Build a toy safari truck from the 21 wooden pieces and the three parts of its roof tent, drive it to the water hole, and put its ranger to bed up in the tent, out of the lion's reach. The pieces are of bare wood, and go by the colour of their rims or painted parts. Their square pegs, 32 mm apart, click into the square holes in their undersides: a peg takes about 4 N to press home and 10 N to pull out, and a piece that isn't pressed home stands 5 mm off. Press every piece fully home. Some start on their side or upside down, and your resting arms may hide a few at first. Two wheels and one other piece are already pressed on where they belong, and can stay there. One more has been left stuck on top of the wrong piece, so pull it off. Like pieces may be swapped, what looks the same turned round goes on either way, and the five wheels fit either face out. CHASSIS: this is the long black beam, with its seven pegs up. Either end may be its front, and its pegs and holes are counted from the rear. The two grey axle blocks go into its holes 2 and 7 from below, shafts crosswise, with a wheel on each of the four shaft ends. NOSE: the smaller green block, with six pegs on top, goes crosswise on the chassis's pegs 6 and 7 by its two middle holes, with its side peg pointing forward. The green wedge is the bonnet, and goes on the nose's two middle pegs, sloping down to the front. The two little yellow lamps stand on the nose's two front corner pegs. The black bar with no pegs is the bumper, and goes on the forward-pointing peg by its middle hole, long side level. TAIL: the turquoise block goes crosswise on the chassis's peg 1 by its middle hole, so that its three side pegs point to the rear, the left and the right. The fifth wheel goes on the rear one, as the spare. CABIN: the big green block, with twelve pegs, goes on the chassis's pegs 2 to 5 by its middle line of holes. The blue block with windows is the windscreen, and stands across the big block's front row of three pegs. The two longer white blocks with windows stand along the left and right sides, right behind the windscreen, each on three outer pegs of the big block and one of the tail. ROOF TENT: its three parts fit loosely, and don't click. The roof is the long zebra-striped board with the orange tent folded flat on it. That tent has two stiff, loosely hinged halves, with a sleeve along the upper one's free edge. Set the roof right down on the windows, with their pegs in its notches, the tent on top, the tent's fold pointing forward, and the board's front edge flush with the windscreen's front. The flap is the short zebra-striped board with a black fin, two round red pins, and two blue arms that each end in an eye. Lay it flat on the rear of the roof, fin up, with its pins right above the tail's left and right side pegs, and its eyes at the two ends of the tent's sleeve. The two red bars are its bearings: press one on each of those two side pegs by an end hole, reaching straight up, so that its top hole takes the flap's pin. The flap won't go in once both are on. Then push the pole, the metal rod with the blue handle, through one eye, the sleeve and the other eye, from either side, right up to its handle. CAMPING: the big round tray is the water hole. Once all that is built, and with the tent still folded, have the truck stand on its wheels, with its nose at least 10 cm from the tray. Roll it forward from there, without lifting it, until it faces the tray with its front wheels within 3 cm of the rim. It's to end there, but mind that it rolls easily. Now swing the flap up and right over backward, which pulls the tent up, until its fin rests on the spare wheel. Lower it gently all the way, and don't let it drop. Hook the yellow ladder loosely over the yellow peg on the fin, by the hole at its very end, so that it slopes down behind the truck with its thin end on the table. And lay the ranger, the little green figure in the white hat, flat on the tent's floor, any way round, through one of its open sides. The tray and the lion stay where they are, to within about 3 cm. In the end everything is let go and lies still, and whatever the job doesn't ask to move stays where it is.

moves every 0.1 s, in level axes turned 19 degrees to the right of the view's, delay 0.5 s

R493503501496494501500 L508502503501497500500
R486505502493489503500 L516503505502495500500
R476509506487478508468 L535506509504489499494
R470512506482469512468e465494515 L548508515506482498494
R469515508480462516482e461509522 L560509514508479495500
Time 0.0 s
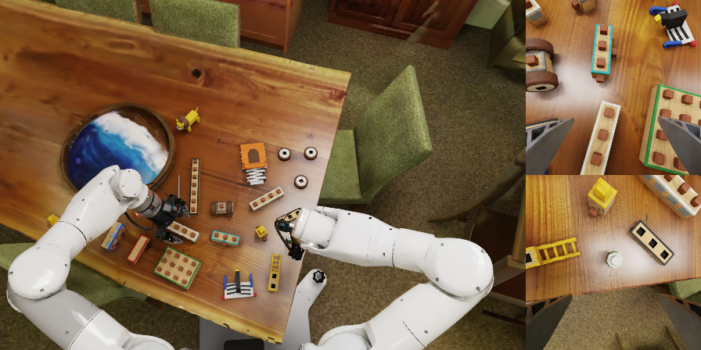C546 R584706464489598517509484598082e660594442 L495711444546589498514490401081e465607376

R470515513481461520500 L564510515509476493500
R469516513484465524500 L566511514508476491500
R466514514487468527500 L566511515508477490500
R474512512491479520500 L561510513508480490500
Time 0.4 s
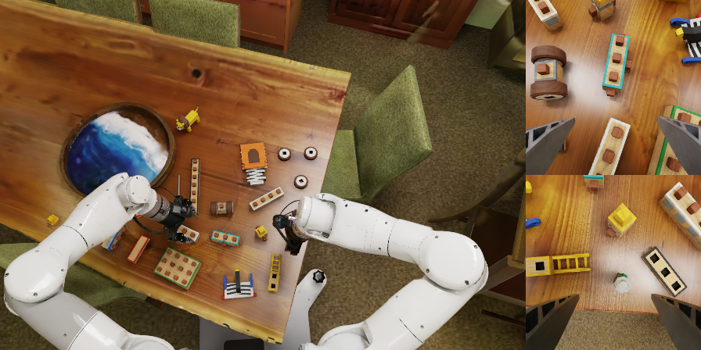C546 R573708463475597493479501598053e654596446 L506714450545589512532496405077e464608374

R481510512495490514500 L559509512507483489500
R490503508498496507500 L542506508504489492500
R497502504 L528505503502495496500
R498499502 L512501504501498498500
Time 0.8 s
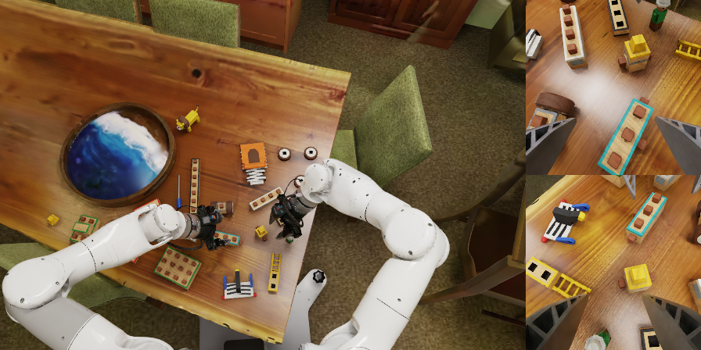C546 R559713465460578452429506570051e639608454 L531718458544580541565503424076e462615373

L506501499
hold
hold
hold
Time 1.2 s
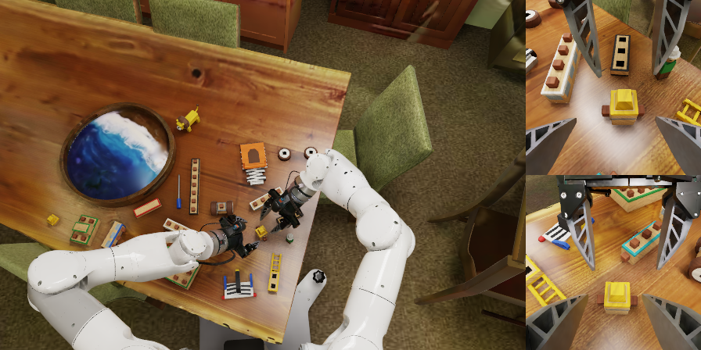C546 R555716468456571445422501563051e630621458 L549721463544571555578500437076e464624379

hold
hold
hold
R498507497500501500500 L503507502501501500500
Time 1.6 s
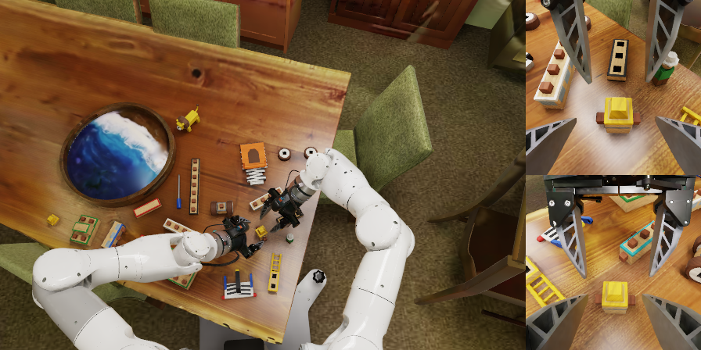C546 R554716468456571445422501563051e630622458 L550722463544571555578500437076e465625381

R497514494500503500500 L505514505501503500500
R497522491 L505522506
R497526491 L505525508
R496521493 L505521505
R498515496 L502515505
R500508499501500500468 L500507504500500501469
R501504500501500500468 L499503501500500501469
R501501500500500500482 L499500500500500500481
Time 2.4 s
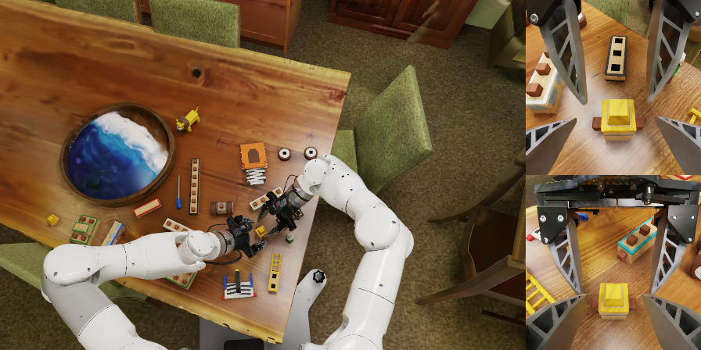C546 R552723465454570446424500565051e629624458 L552729465546570554576500435076e467628385

R502501500500500500489 L499500501500500500488
R502501500500500500489 L499500501500500500488
R501501501500500499489 L499500501500499500488
R501501500
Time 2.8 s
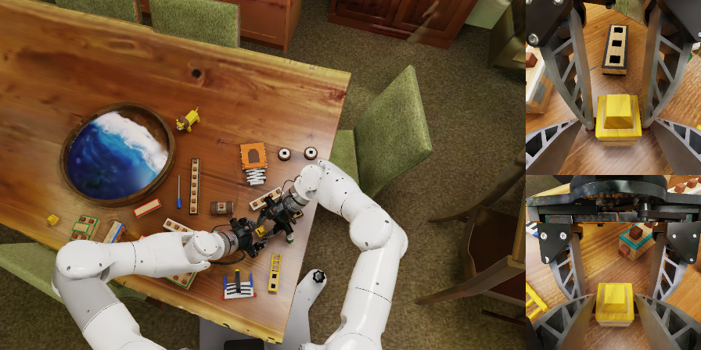C546 R551727464454570446424500565031e628627458 L553733466546571554576500435057e469631388

hold
R502501500
hold
hold
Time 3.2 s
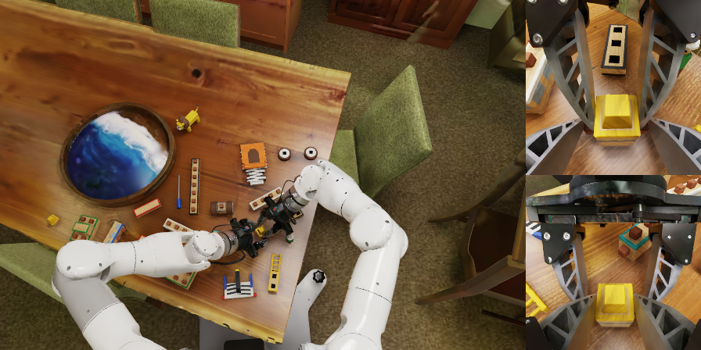C546 R551727464454570446424500565031e628627458 L553733466546571554576500435057e469631388

L498504498
L496507495
L495510493
L494513492
R500499500 L494513492
R499498500 L494512492
R498497500 L494512492498500502490
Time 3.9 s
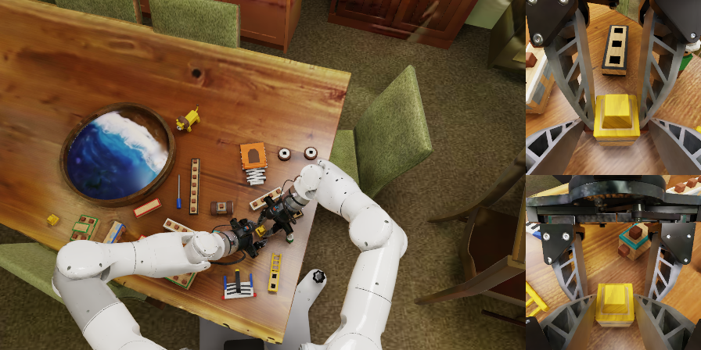C546 R551727464454571446424500565031e627627458 L553733466546570555577500436057e469631388

R498496501 L493512492498500502490
R498494500 L493513491497500502490
R499493500 L493512491497500502490
R498493500 L493512492497500502490
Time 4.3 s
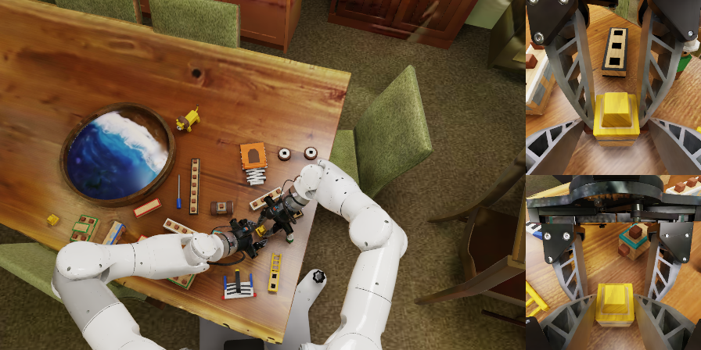C546 R551727464455571446424501565031e627626458 L554733466547568556576500436057e469632387

R497494501 L492513493497499503490
R496494502 L491513493497499503490
R496494502 L490513493497499503490
R496494501 L490512493497499502490
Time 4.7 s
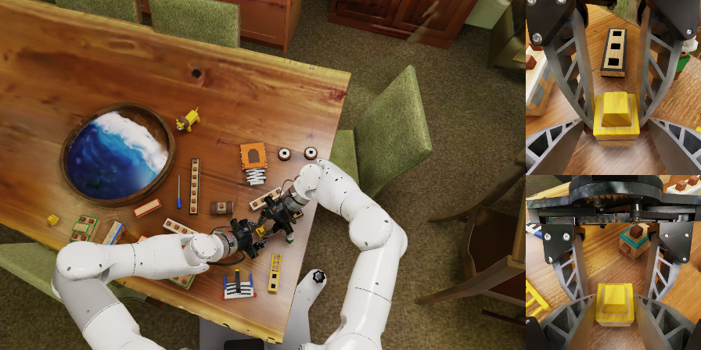C546 R552727464455571446424502565031e627626458 L554733466548568556576500435057e469632387

R496494501 L490512493497499502490
R496494501 L490513493497499503490
R496494502 L490513493497499503490
R495494502 L490512493497499503490
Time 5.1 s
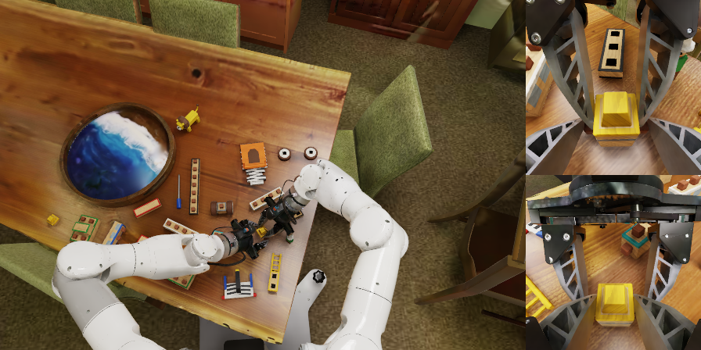C546 R552727464456571446424502565031e628626458 L554733466548568556576500435057e469632388

R494494502 L490512493497499503490
R495493502 L490513493497499502490
R496491501 L491513493497499502490
R496491501 L491513493497499502490
R496493502 L490512493497499503490
R496496502 L490512493497499503490
R496497502 L491512493497499503490
R496497502 L491512493498499502490
R496497502 L491512493498499502490
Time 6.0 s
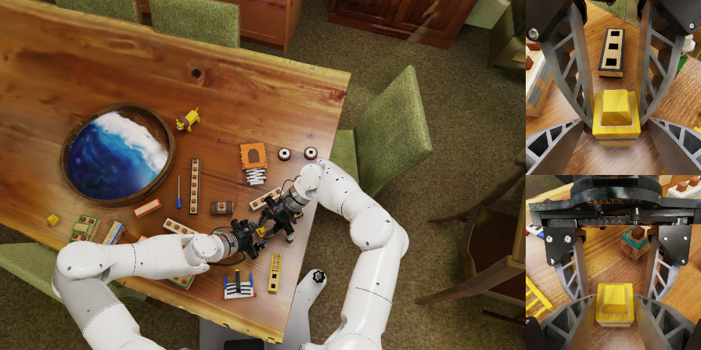C546 R552725464456571446423502564031e628625458 L554733466548568555576500435057e469632387

R496497502 L491512493497499503490
R496497501 L491512493497500503490
R497498501 L491512493497500502490
R498499501 L492512493497500502490
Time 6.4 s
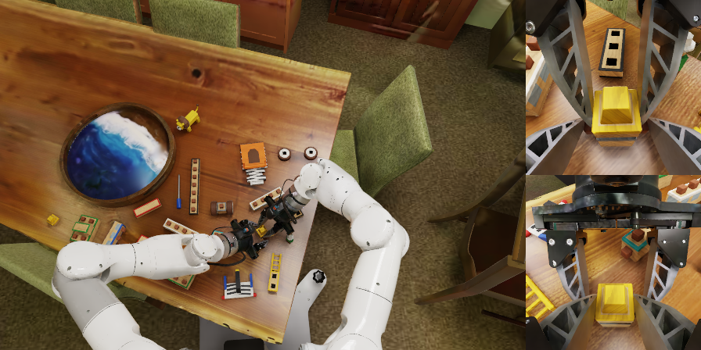C546 R552725464456571445423502564031e628625458 L554733466548568556576500435057e469632387

R498499501 L492512493497499502490
R498499501 L492512493497499503490
R499496500 L492512493498500503490
R501494499 L493512492498500502490
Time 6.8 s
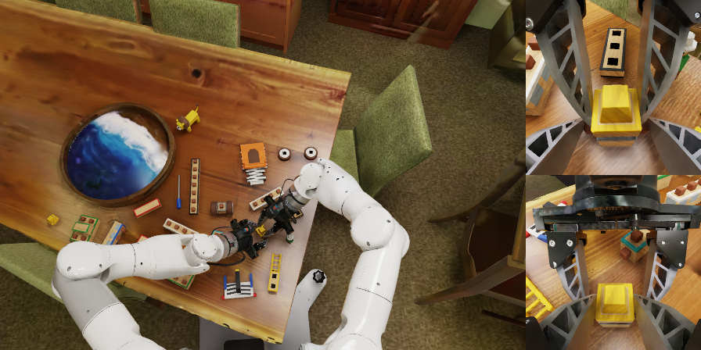C546 R552725464455571446424501564030e628625458 L554733466548568556576500435057e469632387

R501491499 L495505496497500502490
R504491497 L498498501497499502490
R504495497
R504500497
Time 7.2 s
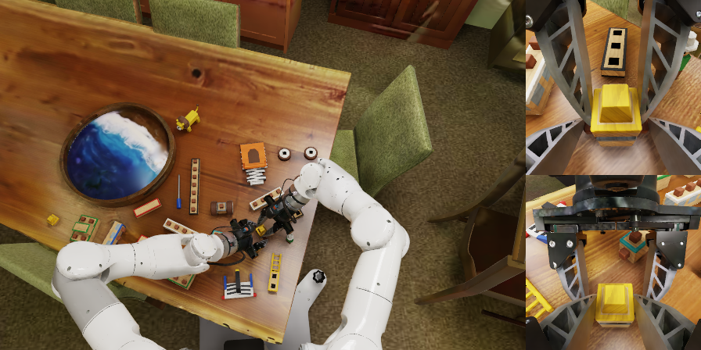C546 R551724464455571446424500565030e628624458 L554733466547568556576500435058e469631387

R504503496 L503500498
R504503496 L503500498
R504503496 L502500499
R503502497
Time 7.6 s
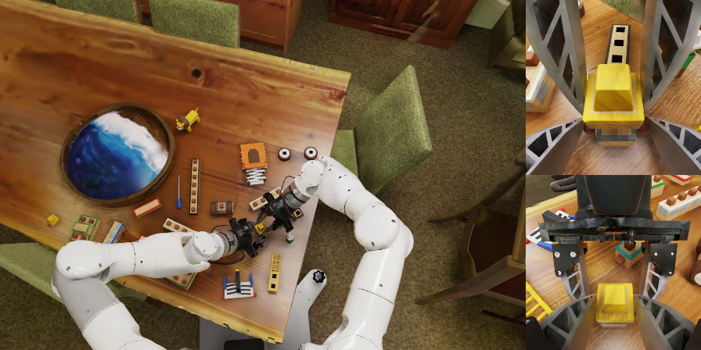C546 R550720465453571447424499565030e629622458 L552733467545571555577501436058e469631388

R503502498
R502502499
hold
hold
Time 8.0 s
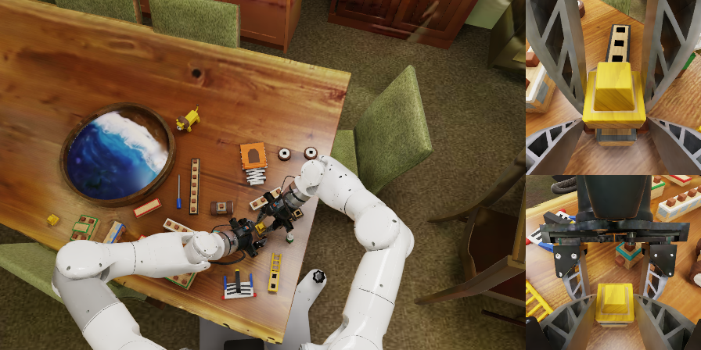C546 R551720464454571446424500565030e630622458 L553733467545571555577500436058e469631388

hold
hold
L500500500500500500514
L500500500500500500514
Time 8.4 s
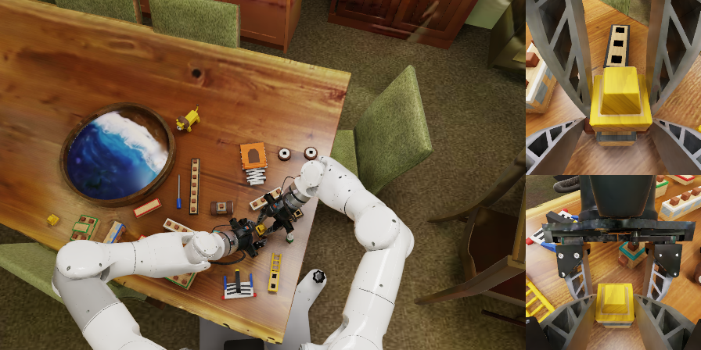C546 R551721464455571446424500565030e630622458 L553733466545571554577500436058e469631388

L500500500500500500510
hold
hold
hold
hold
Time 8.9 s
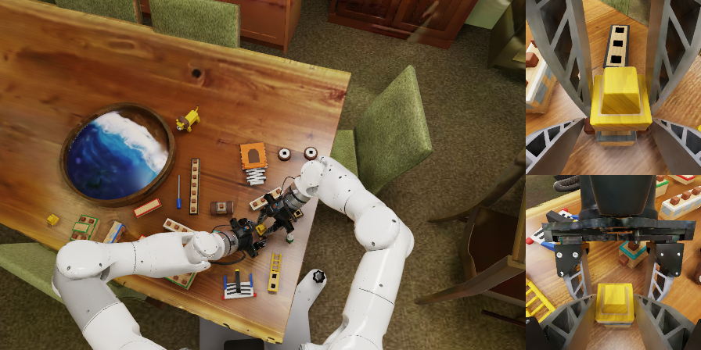C546 R551721464455571446424500565030e630622458 L553733466545571554577500436069e469631388

L498493498
L496486495
L488476489496498501500
L483470483491496502500
R501496494501506499490 L470471475485492504489
R502493489502511497490 L459478465480488505489
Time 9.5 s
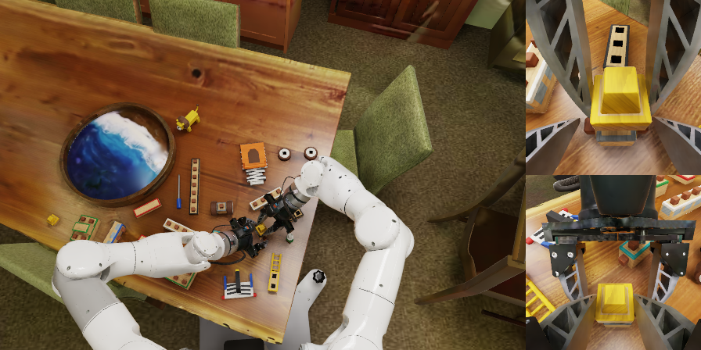C546 R551721464455571446424500565030e630622458 L553731466545571554576500436070e468628386

R504491477503522495490 L453485462481486507493
R504492467503532494490 L452489461482487507500
R507499457501538498490 L451492460483487507500
R505504454500541501490 L449494461484487508500
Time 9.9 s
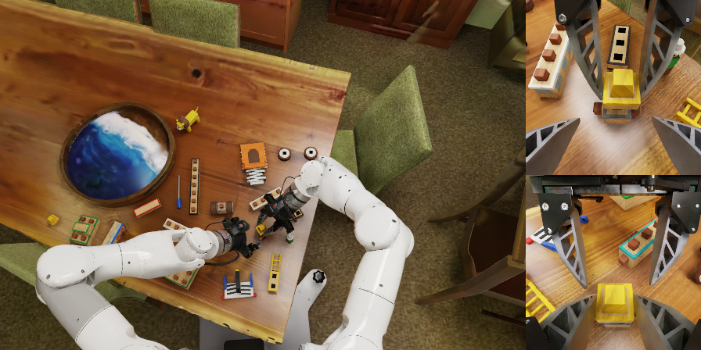C546 R551721464453572449427500568030e634619456 L545723458539580545581494441066e465622379

R506518458498539505490 L451496460484487509500
R502526463497536509490 L450496461485487510500e499485482
R504531475496523506490 L454496463488489509500e500484481
R501527485497510504490 L456497464489490508500
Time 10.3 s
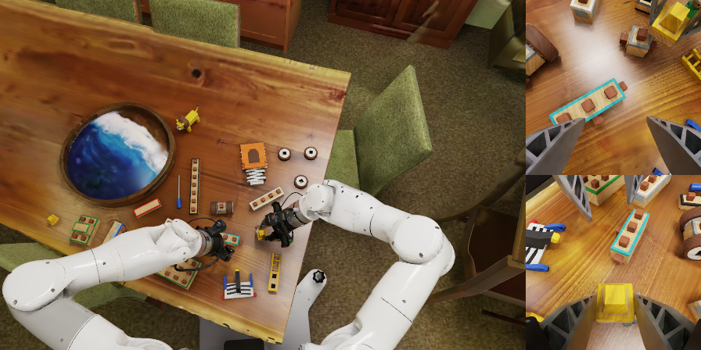C546 R553719457440577479465499594030e652613451 L524718441522594526591489461059e461614368

R499520499500504502490 L469498473492493505500
R500516500 L480498485496495503500
R499506502 L490499493499497502500e501492496
R499501502 L497500498e502492500
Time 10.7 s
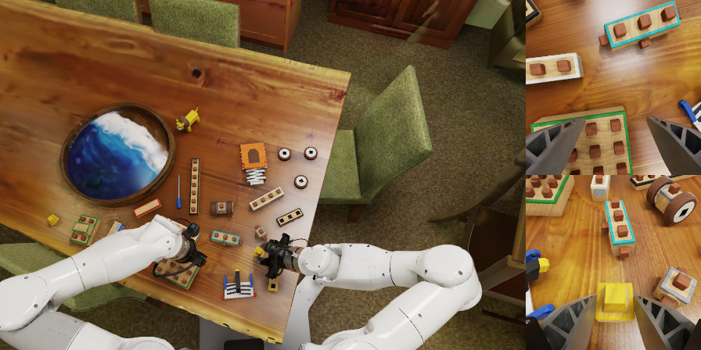C546 R555729444431571509514501599030e666621445 L503716424506600508598496480059e460610360

L499501498
hold
hold
hold
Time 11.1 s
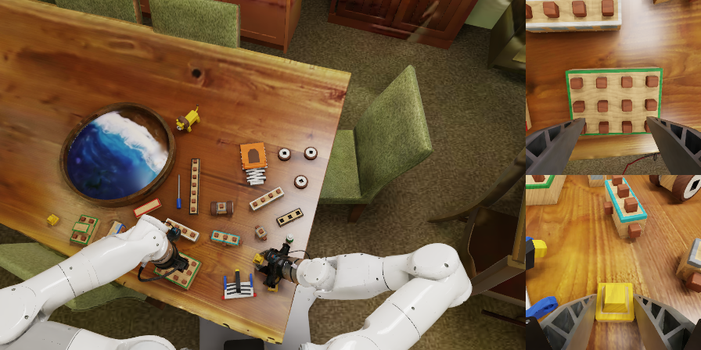C546 R554735444430570511517502598030e664626446 L494715417500600500599500488059e460608355

R501501501500500500515
R501501501500500500515
R500500500500500500510
hold
hold
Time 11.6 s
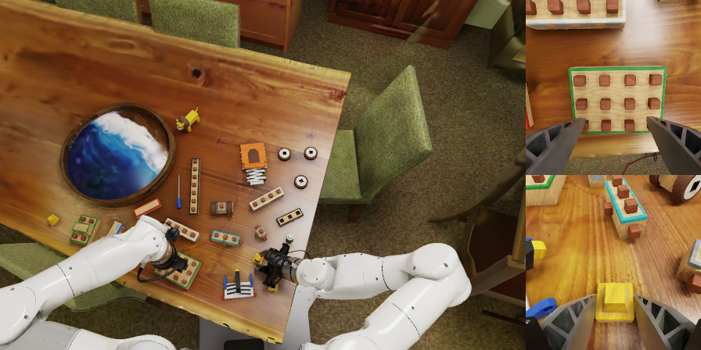C546 R554735444430570511517502598030e664626446 L494716416500600500599500487059e460607355

hold
R503492499
R506485499
R507479498504494495500
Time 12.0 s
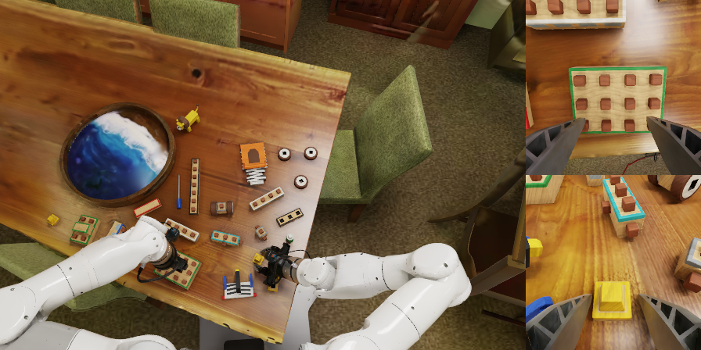C546 R555735444430570511517501598044e665625446 L494716416500600500599500487059e460607355

R508475496508487491500
R501477492512475486500
R498485489515466481500
R492488489515461482488
R490491488513460483488
R490493490510459484493
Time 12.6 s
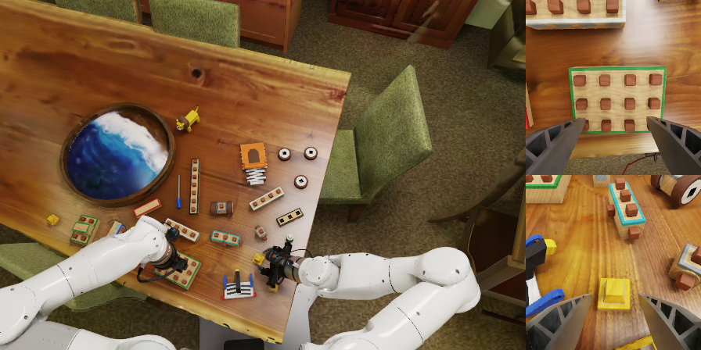C546 R558728443434575509508495600044e664619445 L494716416500600500599500487059e460607355

R488493490507457485500
R487494491504457488500
R486495489501457490500
R486496489498457491500
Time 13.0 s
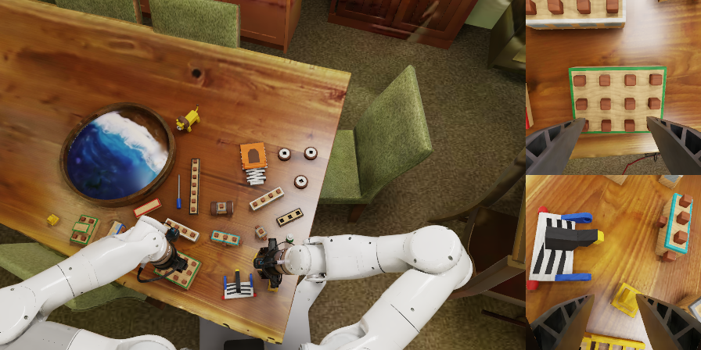C546 R557724436456590494452482586033e649605450 L494716416500600500599500487059e460607355

R483495488495456493500
R483496488493460495500
R484496488491463497500
R488496491492474498500
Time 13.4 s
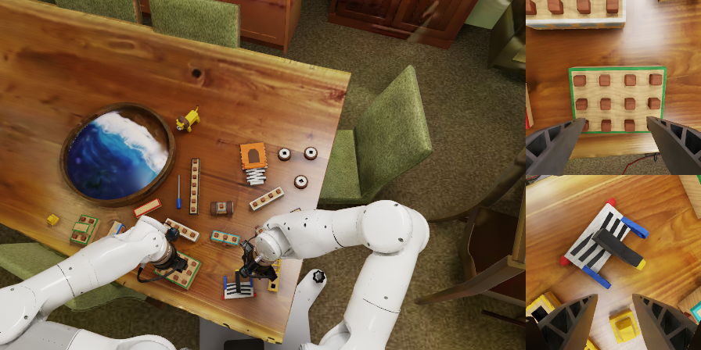C546 R554722429484596478407493537032e622595452 L494716416500600500599500487059e460607355

R490497496495485499500
R494498499498493500500
R496499500
hold
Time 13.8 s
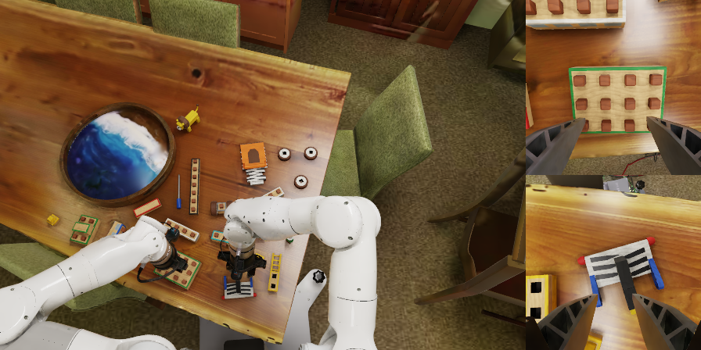C546 R548720422513593464404502472032e602598450 L494716416500600500599500487059e460607355

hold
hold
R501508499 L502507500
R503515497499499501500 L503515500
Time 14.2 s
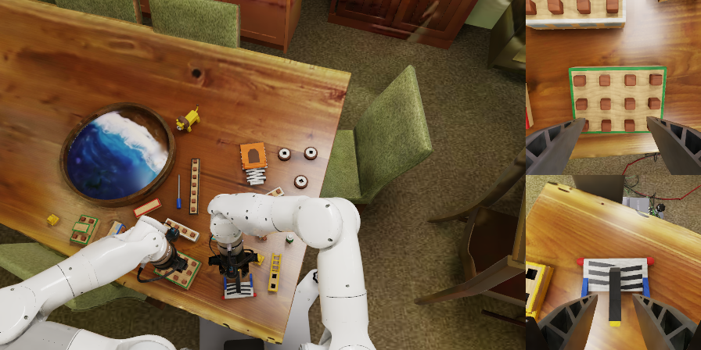C546 R546719421516591463407502463032e596602449 L494716416500600500599500487059e460607355

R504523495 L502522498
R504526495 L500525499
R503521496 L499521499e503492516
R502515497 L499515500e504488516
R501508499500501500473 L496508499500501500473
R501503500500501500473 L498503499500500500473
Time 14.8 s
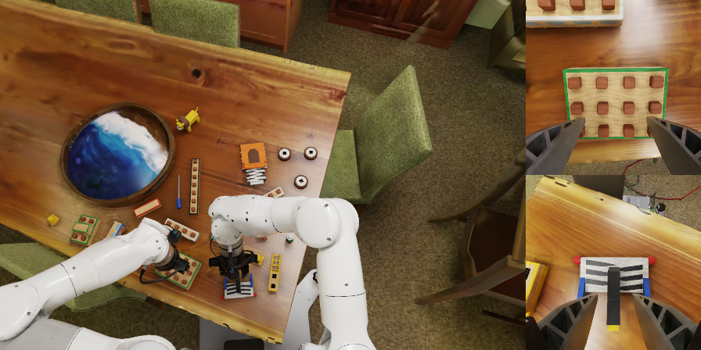C546 R547725420516591462408500461032e595605449 L495721416500600501599500487059e461607358

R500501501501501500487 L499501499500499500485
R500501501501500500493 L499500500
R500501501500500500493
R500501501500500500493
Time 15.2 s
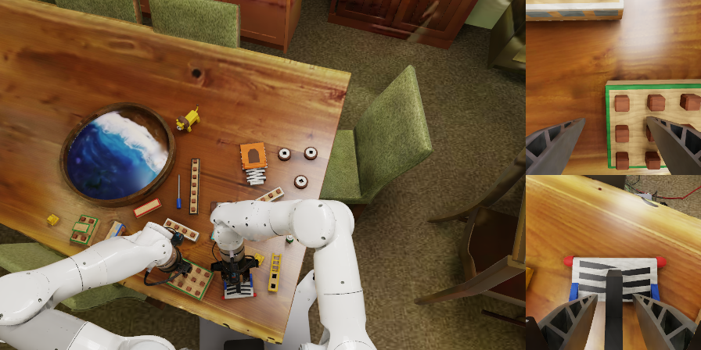C546 R548731418516591462408500462016e594609450 L495728416501600501599500487041e461606362

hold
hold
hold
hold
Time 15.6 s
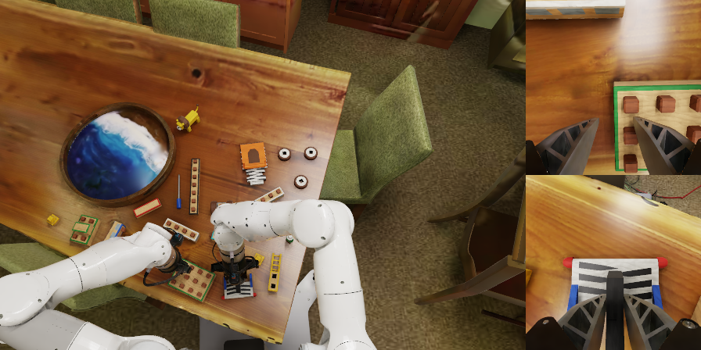C546 R548731418516591462408500462014e594609450 L495728416501600501599499487033e461607362

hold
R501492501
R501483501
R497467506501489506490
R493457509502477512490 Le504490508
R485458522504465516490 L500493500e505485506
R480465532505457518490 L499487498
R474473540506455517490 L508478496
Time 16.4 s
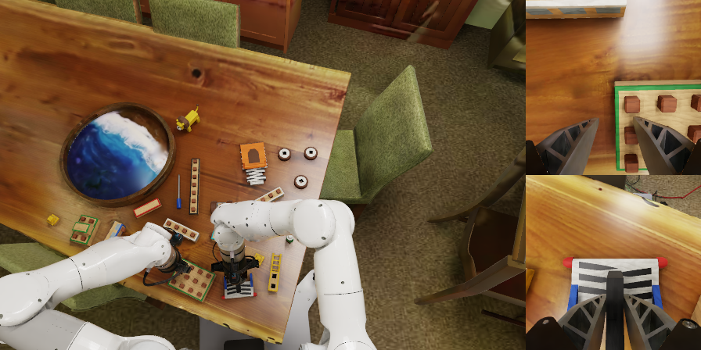C546 R548729419516591463408501462014e596606449 L495728416501600501599500487033e461606362

R472479543507455515490 L513472495
R471486543507455512490 L528479490500500500526e511473507
R475486558511444511490e473467474 L540488485499500500525e514470520
R476487571514433508490e471477474 L532494482498501500514
